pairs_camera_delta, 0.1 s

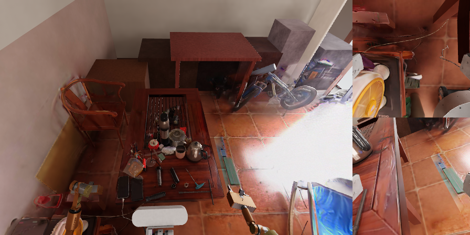R 396 481 1183, -4 -38 92, 94 30 17, 84. L -533 485 1132, -5 50 87, 100 -1 7, 84. Camera 1272, 3 -70 -71

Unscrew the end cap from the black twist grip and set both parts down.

R: position x=+0 y=+0 z=+0 | L: position x=+8 y=-1 z=+3 rotation rx=-0.5 ry=+1.1 rz=+1.1
